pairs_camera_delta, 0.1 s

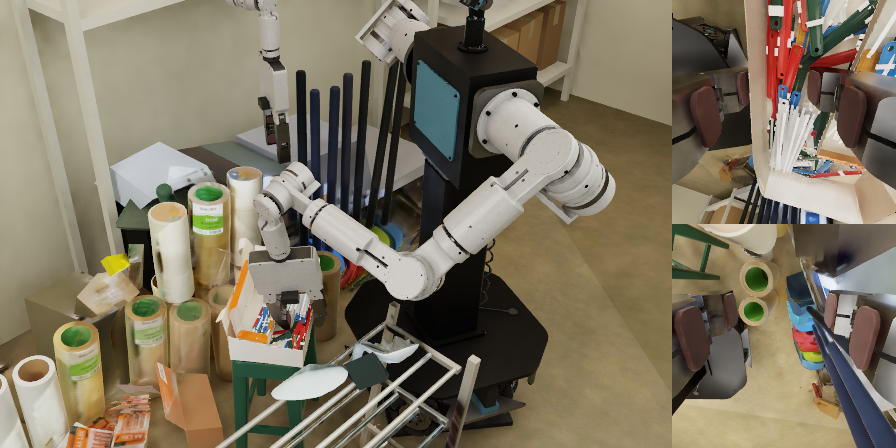R -169 -216 2254, 2 82 57, -32 -54 78, 101. L -87 245 1944, 14 62 77, -99 7 12, 69. Camera 1755, 0 -83 -56

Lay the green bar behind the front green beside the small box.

R: position x=+0 y=+0 z=+0 rotation rx=+0.0 ry=+0.0 rz=-0.1 | L: position x=+0 y=+1 z=-2 grip=-1
